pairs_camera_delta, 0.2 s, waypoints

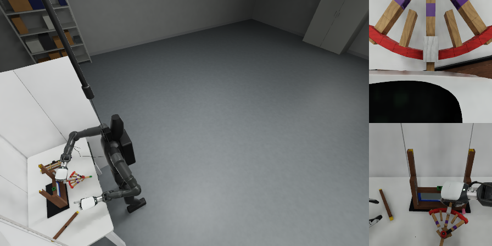R -1120 546 1694, -1 71 70, 29 67 -68, 11, tips -57 137 171, -52 170 165, -41 122 106, -58 127 97, -85 124 93. L -879 647 1494, -88 19 43, -45 -5 -89, 47, tips -5 118 188, -5 186 181, 5 124 115, 24 130 113, 45 130 116. Camera 1692, 0 -70 -72

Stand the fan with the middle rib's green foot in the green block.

R: position x=+11 y=-40 z=-34 rotation rx=-4.1 ry=-8.5 rz=+1.2 grip=-11 index index_x=+0 index_y=+0 index_z=+0 | L: position x=+0 y=+0 z=+0 rotation rx=+0.1 ry=+0.0 rz=+0.0 grip=+3 thumb thumb_x=+0 thumb_y=+1 thumb_z=+0 index index_x=+0 index_y=+0 index_z=+0
